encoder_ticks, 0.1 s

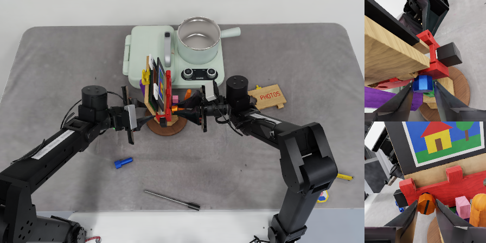R joints 18 109 59 29 -73 -7, 362 -7 149, -1 99 -14, 97 -2 -25, 23. L joints -16 89 50 2 43 67, 359 78 144, 38 -81 -45, -82 -7 -56, 24. Camera -12 -12 873, 42 -1 -91, -1 -100 0
2249,3291,2721,2382,1216,1968,23,1867,3060,2618,2074,2542,2808,24

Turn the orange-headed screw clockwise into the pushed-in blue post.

2251,3294,2723,2390,1221,2326,0,1867,3060,2618,2074,2542,2808,19
